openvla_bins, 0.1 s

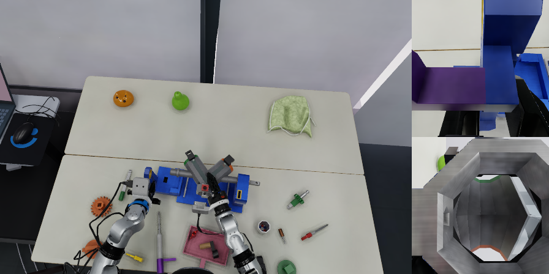R 10 139 1019, -37 -83 42, 1 -46 -89, 56. L -190 156 1036, 13 -53 84, 99 11 -8, 16. Camera 1109, 0 -47 -88

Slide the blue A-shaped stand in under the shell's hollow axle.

128 128 128 128 128 128 46 137 124 133 128 128 130 0
